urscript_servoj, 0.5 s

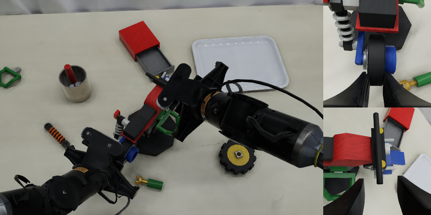R joints 48 85 -55 -35 29 11, 315 -63 188, 62 25 -74, 73 -54 42, 35. L joints -54 81 -23 -80 -14 62, 209 85 92, 54 -35 -76, -56 -83 -1, 18. Camera -6 20 737, 47 -5 -88, -4 -100 4
servoj([0.8320, 1.4849, -0.9558, -0.6131, 0.4998, 0.1948]) # right
rq_move(164) # right
servoj([-0.9360, 1.4105, -0.4030, -1.4033, -0.2440, 1.0901]) # left
rq_move(210) # left

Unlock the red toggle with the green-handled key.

servoj([0.8069, 1.5448, -0.9537, -0.6638, 0.4285, 0.2398]) # right
rq_move(163) # right
rq_move(255) # left
